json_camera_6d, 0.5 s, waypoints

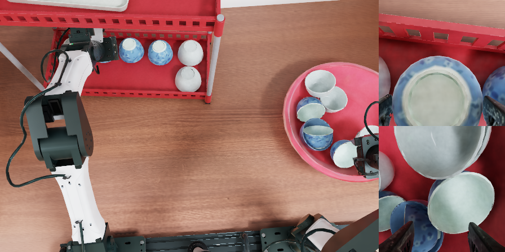R 439 62 819, -1 -10 99, 17 98 11, 45. L -272 -242 974, -3 -30 95, 100 -8 0, 72. Camera 899, 0 -33 -95
{"right": {"position": [0.439, 0.062, 0.819], "rotation": [0.986, -0.169, -0.003, 0.169, 0.980, 0.105], "gripper": 0.045}, "left": {"position": [-0.272, -0.242, 0.974], "rotation": [-0.077, -0.950, -0.303, 0.997, -0.082, 0.004], "gripper": 0.072}}

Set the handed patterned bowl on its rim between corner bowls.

{"right": {"position": [0.426, 0.057, 0.850], "rotation": [0.986, -0.163, 0.046, 0.156, 0.980, 0.122], "gripper": 0.046}, "left": {"position": [-0.276, -0.240, 0.973], "rotation": [-0.083, -0.949, -0.304, 0.996, -0.090, 0.010], "gripper": 0.083}}
